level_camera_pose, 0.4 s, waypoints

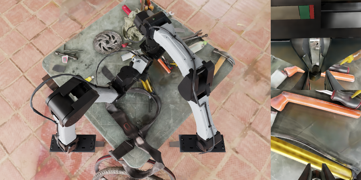R 78 699 407, 7 100 6, 75 -2 -66, 13. L 63 705 387, 65 17 74, 76 0 -66, 21. Camera 828, 0 95 32, 100 0 0
R519675352507600506575498434013 L516676347565517574576500434021

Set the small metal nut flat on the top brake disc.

R519675352506600505575499434000 L516677347565517574575500434000
